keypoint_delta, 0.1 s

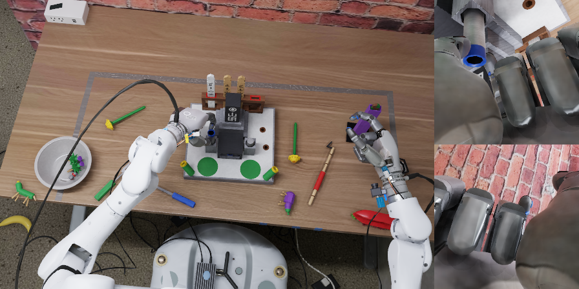R 336 1035 483, -86 -24 45, -36 -34 -87, 34, tips -26 -142 240, -22 -183 240, -2 -142 143, 18 -144 136, 36 -150 126. L -20 1215 540, 26 97 -1, 5 0 100, 19, tips -43 149 229, -44 176 230, -14 143 136, 7 145 130, 26 152 122. Camera 1352, 0 92 38, 100 0 0

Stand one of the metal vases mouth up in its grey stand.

R500500500502501504498498496t500499500i500501500m500500500r500500500 L500516500499500490500500506t500499500i500500500l500500500
